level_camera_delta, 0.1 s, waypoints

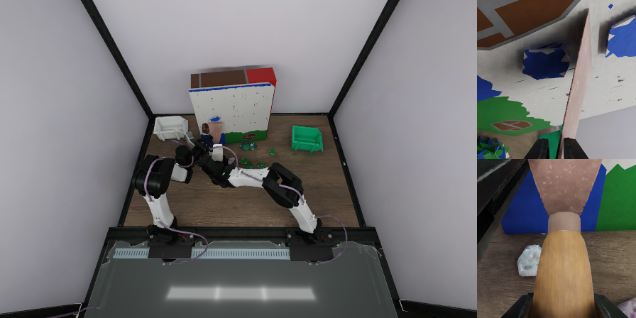R -114 838 532, -12 44 89, 99 3 11, 28. L -147 796 607, 58 1 81, 25 -95 -17, 7. Camera 958, -1 85 52, 100 1 0

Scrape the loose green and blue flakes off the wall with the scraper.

R502456499502499499472 L502456499502501500497
